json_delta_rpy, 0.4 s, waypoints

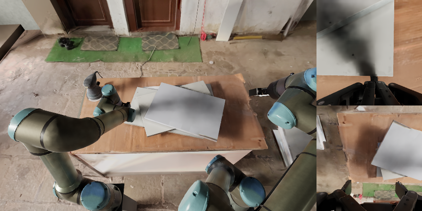R 373 -416 441, 49 -3 -87, 2 100 -2, 88. L 507 306 31, -3 -9 -100, -97 23 0, 0. Camera -90 46 1075, 55 1 -83, -2 -100 -3

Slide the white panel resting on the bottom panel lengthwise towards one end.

{"left": {"position": {"x": -12.5, "y": -15.9, "z": 0.5}, "rotation": {"roll": -0.7, "pitch": 0.0, "yaw": 1.0}}}
